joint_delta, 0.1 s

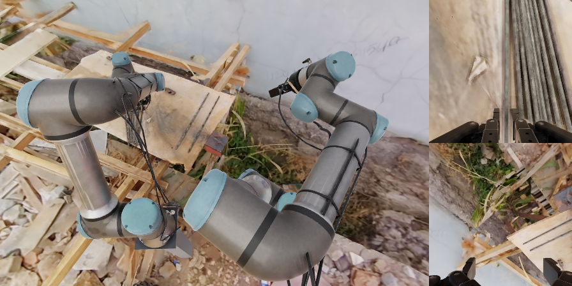R joints 51 -119 125 -114 -59 -59, 441 -256 303, 52 24 -82, -42 91 0, 87. L joints 90 -62 99 -127 -90 -1, 608 388 29, -1 1 -100, -2 100 1, 17. Camera -178 -2 965, 51 1 -86, -2 -100 -2

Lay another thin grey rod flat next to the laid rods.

R500500500500500500501 L500497507496500500499
